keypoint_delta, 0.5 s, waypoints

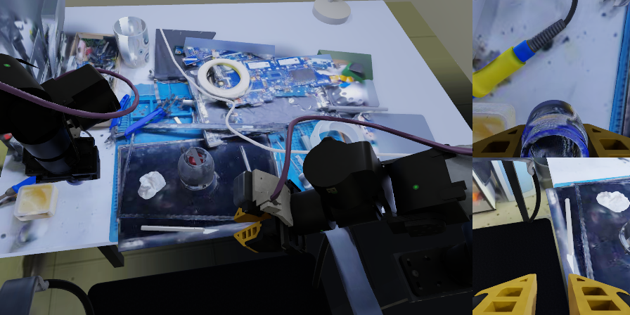R 49 466 181, -80 60 1, 1 0 100, 18. L -235 521 290, -10 98 20, 98 7 17, 33. Camera 572, 7 84 54, 100 -9 0

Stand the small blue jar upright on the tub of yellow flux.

R500500500500500505500500496 L444479464507496511516502512
